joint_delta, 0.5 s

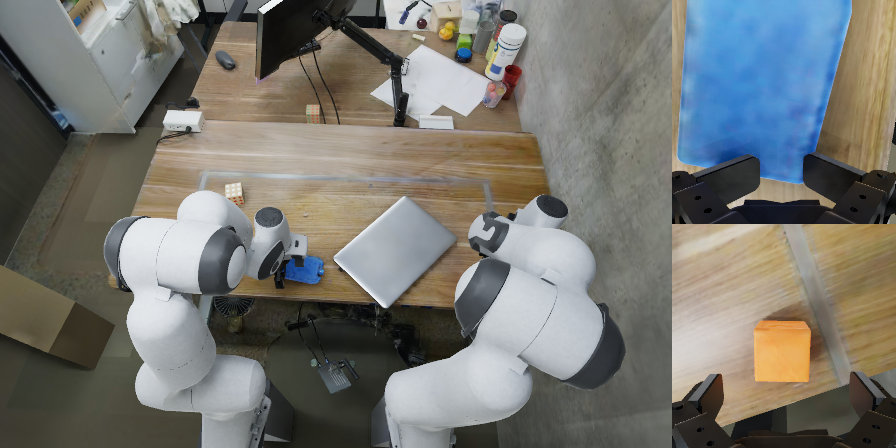R joints 6 -2 -37 -147 -3 146 -54, 380 -481 130, 0 0 -100, -35 -94 0, 85. L joints 0 12 -10 -155 11 166 23, 387 165 17, -1 1 -100, -100 -2 1, 34. Camera -118 -31 1207, 50 3 -87, 5 -100 0

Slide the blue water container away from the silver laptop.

L521556527512533548532499
